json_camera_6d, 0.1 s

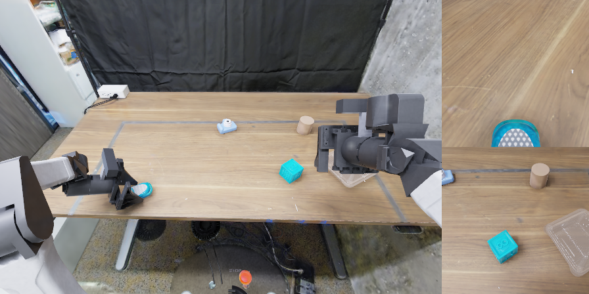R 274 43 511, 3 -8 100, 100 0 -3, 73. L -281 151 693, 74 7 67, 49 61 -62, 74. Camera 625, -1 -69 -72
{"right": {"position": [0.274, 0.043, 0.511], "rotation": [-0.002, -0.997, -0.075, 1.000, 0.000, -0.031], "gripper": 0.073}, "left": {"position": [-0.281, 0.151, 0.693], "rotation": [0.451, -0.788, -0.419, 0.494, 0.611, -0.618], "gripper": 0.074}}

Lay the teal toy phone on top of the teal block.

{"right": {"position": [0.274, 0.043, 0.511], "rotation": [-0.002, -0.997, -0.075, 1.000, 0.000, -0.031], "gripper": 0.073}, "left": {"position": [-0.278, 0.155, 0.695], "rotation": [0.450, -0.795, -0.406, 0.496, 0.601, -0.627], "gripper": 0.074}}
